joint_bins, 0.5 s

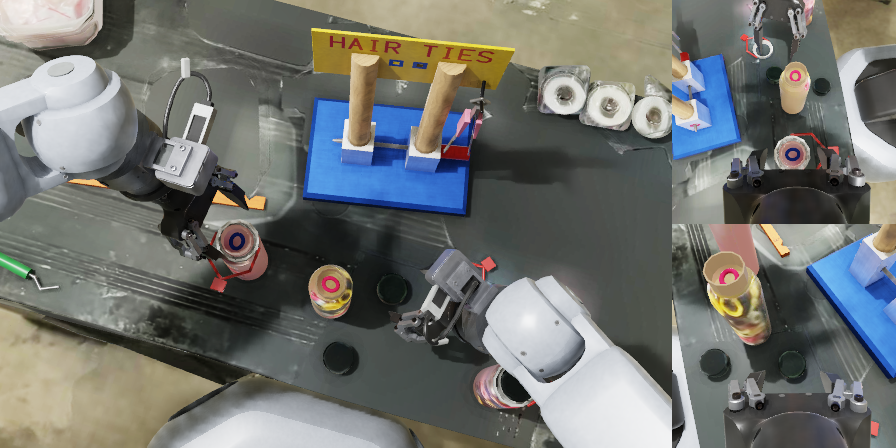R joints -45 50 -31 91 13 -38 -27, 334 -77 65, 16 39 -91, 92 -38 0, 69. L joints 31 -34 31 -104 2 28 58, 332 147 195, -5 -36 -93, -99 11 2, 63. Camera 165 -23 1134, 21 6 -98, 26 -97 0

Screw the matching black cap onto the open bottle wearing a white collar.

129 136 126 116 126 133 129 160 128 128 128 128 128 128 128 180
